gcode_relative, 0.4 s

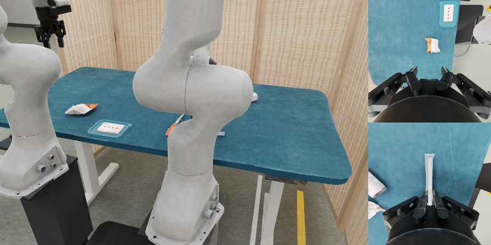R 346 -155 23, 0 0 -100, -98 -20 0, 11. L 363 449 273, 0 0 -100, -100 -5 0, 69. Camera -536 -428 576, 82 30 -50, 34 -94 0

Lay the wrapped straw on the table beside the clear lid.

T1 G91 G1 X5.6 Y-23.0 Z5.9 A0.0 B0.0 C0.0 S10.8
